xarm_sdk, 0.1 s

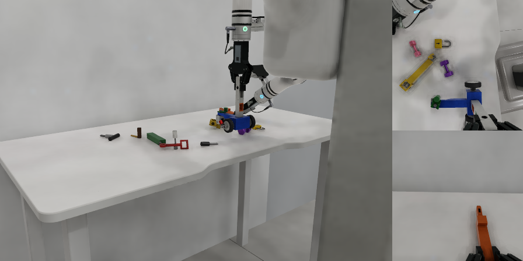R 491 -294 14, 80 -1 -60, -1 -100 -1, 18. L 251 -34 177, -1 0 -100, -99 14 1, 18. Camera -465 763 318, 73 -63 -26, -65 -76 0
right.set_servo_cartesian([491.3, -293.6, 14.4, -179.4, -53.2, -1.2])
right.set_gripper_position(245)
left.set_servo_cartesian([251.2, -33.8, 176.5, 179.3, -0.2, -97.8])
left.set_gripper_position(246)

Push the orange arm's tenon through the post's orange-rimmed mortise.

right.set_servo_cartesian([491.2, -293.9, 14.5, -179.5, -53.2, -1.2])
right.set_gripper_position(0)
left.set_servo_cartesian([258.4, -32.3, 185.8, 179.1, -0.6, -106.7])
left.set_gripper_position(0)
